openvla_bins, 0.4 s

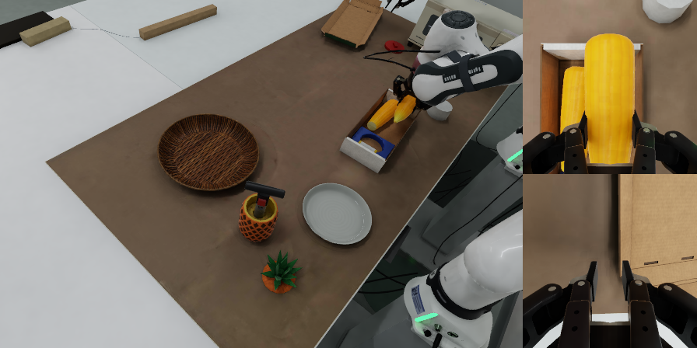R 586 -759 1568, -38 52 76, -81 -58 -1, 28. L 460 -215 1090, 6 38 92, 80 54 -28, 45. Camera 761, 13 -60 -79

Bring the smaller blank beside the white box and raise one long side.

128 127 127 129 129 127 83 128 128 128 128 128 128 18
